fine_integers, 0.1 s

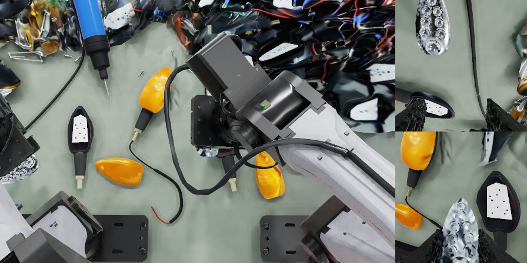R 154 -7 93, 9 32 -94, 2 -95 -32, 32. L 147 274 78, 17 -7 -98, 79 60 9, 52. Camera -10 2 882, 20 1 -98, 0 -100 -1
15444,-652,9260,-28131,-64,-1318,3181,14742,27446,7805,13212,26496,186,5192

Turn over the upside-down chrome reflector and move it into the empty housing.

17604,-2823,7817,-30327,-4169,-4408,2114,11373,29004,5934,13321,28537,124,5252
